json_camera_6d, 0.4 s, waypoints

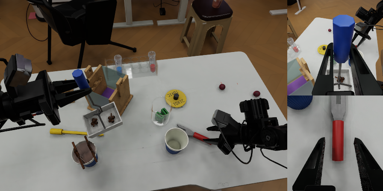R 225 137 668, -59 16 79, 45 -75 48, 40. L -128 -19 416, 91 -29 29, 40 75 -53, 20. Camera 688, 0 -55 -84
{"right": {"position": [0.225, 0.137, 0.668], "rotation": [-0.674, -0.639, -0.369, 0.448, -0.752, 0.483], "gripper": 0.040}, "left": {"position": [-0.128, -0.019, 0.416], "rotation": [0.059, -0.598, -0.799, 0.404, 0.746, -0.529], "gripper": 0.020}}

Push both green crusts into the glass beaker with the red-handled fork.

{"right": {"position": [0.225, 0.137, 0.668], "rotation": [-0.674, -0.639, -0.369, 0.448, -0.752, 0.483], "gripper": 0.041}, "left": {"position": [-0.038, 0.062, 0.476], "rotation": [0.093, -0.575, -0.813, 0.345, 0.784, -0.515], "gripper": 0.000}}
